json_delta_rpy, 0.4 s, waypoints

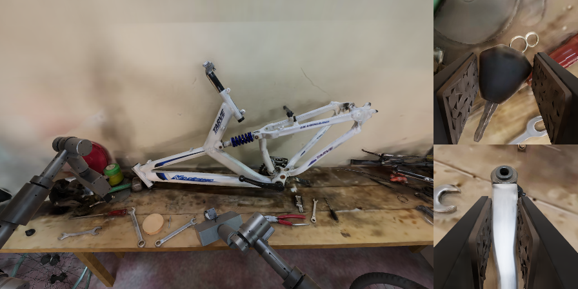R 509 36 36, 67 31 -68, 41 -91 0, 14. L 591 477 77, 9 -6 -99, -50 -86 0, 35. Base. Head 0 35. Camera 77 -1 718, 81 0 -59, 0 -100 -1

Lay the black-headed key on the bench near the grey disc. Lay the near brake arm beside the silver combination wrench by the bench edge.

{"right": {"position": {"x": -0.5, "y": 3.0, "z": -14.4}, "rotation": {"roll": 0.1, "pitch": 0.0, "yaw": 0.0}, "grip": 0.00}, "left": {"position": {"x": -0.4, "y": 5.6, "z": -4.1}, "grip": 0.37}, "head": {"pan": 0.0, "tilt": -0.1}}
